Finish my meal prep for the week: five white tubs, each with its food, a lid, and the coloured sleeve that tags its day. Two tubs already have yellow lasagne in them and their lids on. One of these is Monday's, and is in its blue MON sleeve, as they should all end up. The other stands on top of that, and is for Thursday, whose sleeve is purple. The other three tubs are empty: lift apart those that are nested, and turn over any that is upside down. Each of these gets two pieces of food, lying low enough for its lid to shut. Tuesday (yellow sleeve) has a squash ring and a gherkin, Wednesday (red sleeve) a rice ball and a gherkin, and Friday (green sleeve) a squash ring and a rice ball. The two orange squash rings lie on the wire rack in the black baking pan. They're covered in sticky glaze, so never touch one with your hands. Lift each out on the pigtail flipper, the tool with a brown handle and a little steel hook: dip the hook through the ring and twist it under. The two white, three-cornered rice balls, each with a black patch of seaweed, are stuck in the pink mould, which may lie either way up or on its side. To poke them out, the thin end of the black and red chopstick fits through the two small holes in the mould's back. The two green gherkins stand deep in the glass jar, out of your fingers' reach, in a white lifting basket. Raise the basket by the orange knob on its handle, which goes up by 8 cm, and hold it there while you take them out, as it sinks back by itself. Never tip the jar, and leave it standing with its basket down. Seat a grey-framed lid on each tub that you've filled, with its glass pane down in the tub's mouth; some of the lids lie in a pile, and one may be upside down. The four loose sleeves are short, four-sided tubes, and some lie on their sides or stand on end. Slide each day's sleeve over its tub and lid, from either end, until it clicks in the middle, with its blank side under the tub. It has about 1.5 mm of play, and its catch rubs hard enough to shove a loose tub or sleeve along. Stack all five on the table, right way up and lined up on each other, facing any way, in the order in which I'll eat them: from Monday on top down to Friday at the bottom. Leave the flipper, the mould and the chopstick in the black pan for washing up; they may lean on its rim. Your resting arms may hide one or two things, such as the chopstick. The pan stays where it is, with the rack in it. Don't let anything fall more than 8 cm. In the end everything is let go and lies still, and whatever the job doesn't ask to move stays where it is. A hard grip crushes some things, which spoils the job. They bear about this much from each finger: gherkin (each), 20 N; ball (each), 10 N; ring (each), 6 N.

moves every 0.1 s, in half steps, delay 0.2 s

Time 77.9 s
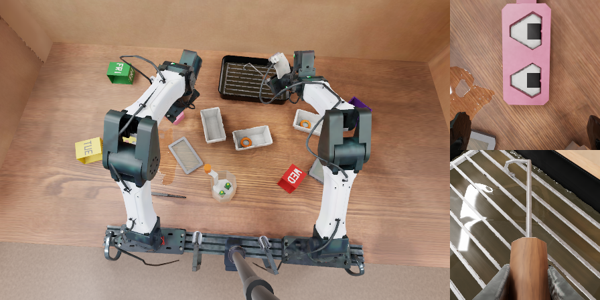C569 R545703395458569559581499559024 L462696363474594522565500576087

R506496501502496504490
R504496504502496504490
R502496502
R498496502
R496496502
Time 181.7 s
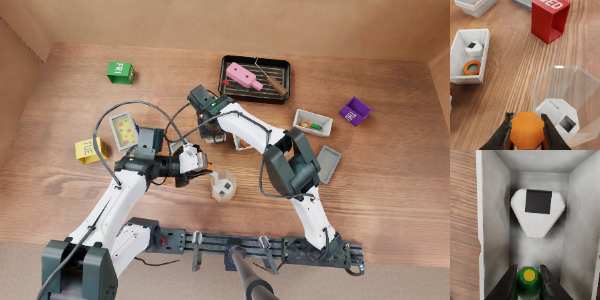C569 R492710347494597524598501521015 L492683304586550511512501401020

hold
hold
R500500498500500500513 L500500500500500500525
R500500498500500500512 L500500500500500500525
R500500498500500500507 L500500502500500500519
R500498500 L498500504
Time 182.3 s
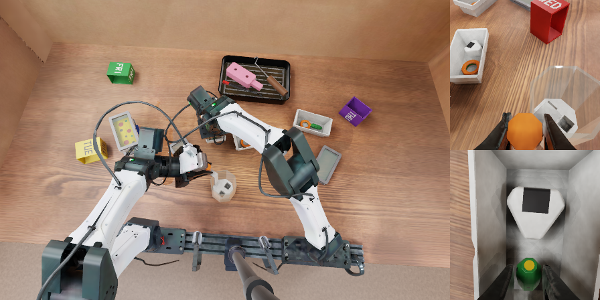C569 R493710346494597524598500521027 L492683303586550510511499401043

L498502504
L498502504
R500478500 L488484503
R502458500 L478466502
R498438502 L473446509510500501500
R487416513509500505500 L476426519520502498500
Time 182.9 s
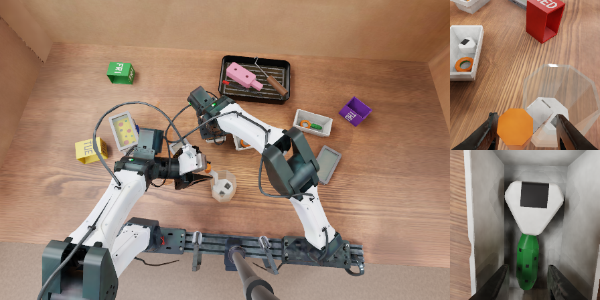C569 R494711345497598521598498521027 L490684301585552507513491401043

R484422520511500509500 L463432536524496498500
R486436520511500509500 L449440553524490498500
R487448515511500509500 L447452558522488498500
R487450515511500509500 L448470565520486500540
R487450515511500509500 L449482569518484500540
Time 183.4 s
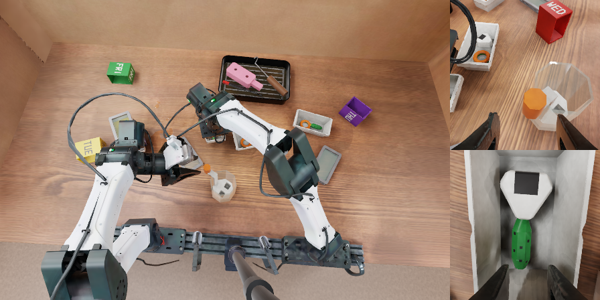C569 R494707344498598520598497521027 L481675307584551515522493403043

R487450515511500509500 L445490574514480501530
R487452513509500509500 L462490558514486501513
R491460511509500507500 L462488558512484501506
R494478505 L454490565510480501500
L443492578508474499500
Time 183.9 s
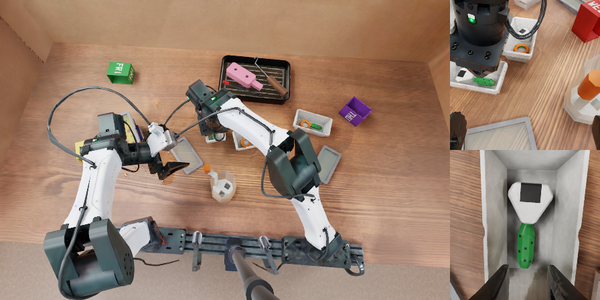C569 R493701346495597524598500521027 L471676317581551529535498406094

R500508500 L458492559504480500500
R492496485500494498500 L458492559502480498500
R481482470500488500500 L452492567504476500500
R476470458502484500500 L441494578502472500500
R478472460502484500500 L455492557500478500500
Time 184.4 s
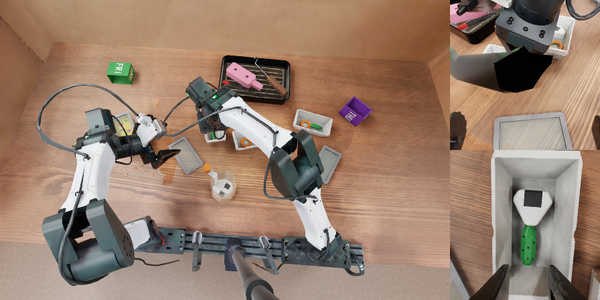C569 R492699346494597525598501521027 L462678330576549543548501412094

R475486448500480498540 L452496559498476500500
R476506436500476496540 L446498568500474502500
R468518423499472494540 L435502577498468502500
R474518438499476494523 L450500559496474500500
R474514440500476496510 L448500560496474500500
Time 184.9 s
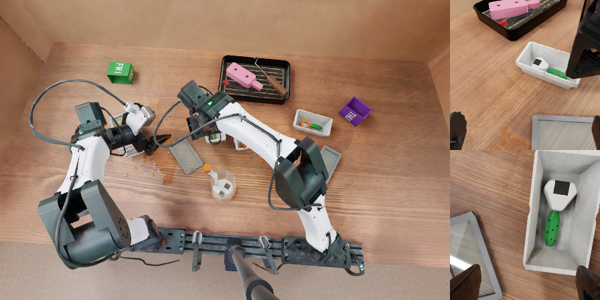C569 R485693337488595528595502532079 L453679341569547554561502421094

R476514440502474496500 L440498568498472502500
R471514429502470496500 L432500579500468502500
R476514440502476496500 L446500562498474502500
R479522446502478496500 L446502560496472500500
R481534450501478494500 L439500568498470502500
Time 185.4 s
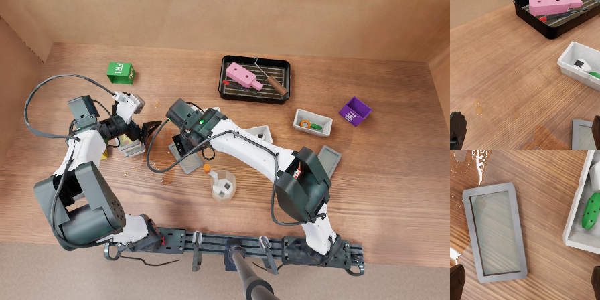C569 R478692327483594529589502546089 L444681352561547564572500431094

R478542444499476494500 L428500582500464502500
R485538453499480492500 L442500562498470502500
R497528468497486494500 L440502560496470500500
R504520483497492494500 L433500569498468502500
R509520487497494494500 L422500582500464502500
